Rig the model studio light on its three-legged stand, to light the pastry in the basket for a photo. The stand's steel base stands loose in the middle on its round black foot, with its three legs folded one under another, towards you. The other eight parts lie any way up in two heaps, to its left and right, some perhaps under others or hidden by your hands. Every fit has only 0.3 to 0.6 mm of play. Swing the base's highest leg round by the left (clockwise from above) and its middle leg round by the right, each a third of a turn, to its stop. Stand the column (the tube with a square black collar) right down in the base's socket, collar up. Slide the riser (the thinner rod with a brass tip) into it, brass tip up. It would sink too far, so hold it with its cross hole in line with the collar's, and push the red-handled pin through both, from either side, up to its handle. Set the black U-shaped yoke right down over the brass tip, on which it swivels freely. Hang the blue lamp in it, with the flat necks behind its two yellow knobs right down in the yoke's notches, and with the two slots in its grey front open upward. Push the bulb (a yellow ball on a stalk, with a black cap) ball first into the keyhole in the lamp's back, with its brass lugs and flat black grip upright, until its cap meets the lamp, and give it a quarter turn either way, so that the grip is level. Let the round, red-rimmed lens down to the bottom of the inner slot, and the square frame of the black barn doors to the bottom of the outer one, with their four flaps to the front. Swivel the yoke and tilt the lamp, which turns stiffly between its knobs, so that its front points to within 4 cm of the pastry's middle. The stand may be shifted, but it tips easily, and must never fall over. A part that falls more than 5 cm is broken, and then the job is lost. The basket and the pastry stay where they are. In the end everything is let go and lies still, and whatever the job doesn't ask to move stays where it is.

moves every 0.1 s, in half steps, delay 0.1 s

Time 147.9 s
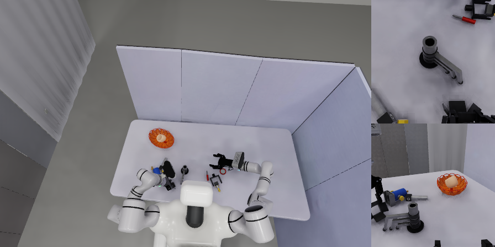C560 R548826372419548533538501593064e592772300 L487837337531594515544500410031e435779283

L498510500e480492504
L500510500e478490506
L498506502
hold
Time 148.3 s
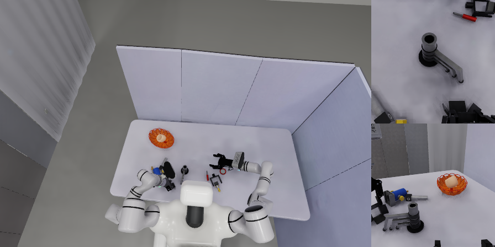C560 R548826372419548533538501593064e592772300 L487839337531594515544500410031e433778283

hold
hold
L500500502500500500514
L498498502500500500510
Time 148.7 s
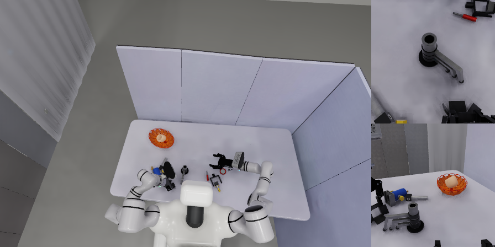C560 R548826372419548533538501593064e592772300 L487840337531594515544500410032e433778283

L498498500500500500507
hold
L494470496e483490515
L487442493e476486526
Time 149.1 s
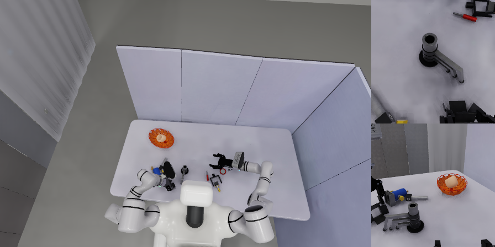C560 R548826372419548533538501593064e592772300 L487838337531594515544500410041e433778284

L490458499
L496488500
hold
hold
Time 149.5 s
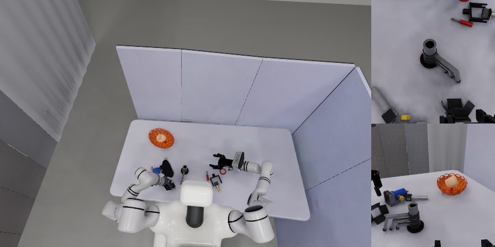C560 R548826372419548533538501593064e592772300 L485832337531594515544500410041e430776287

hold
hold
R489504491487506493460 L525502510494484496460
R478508482475514486460 L548504520489470493460
R470510472471516484460 L566500529489466491472
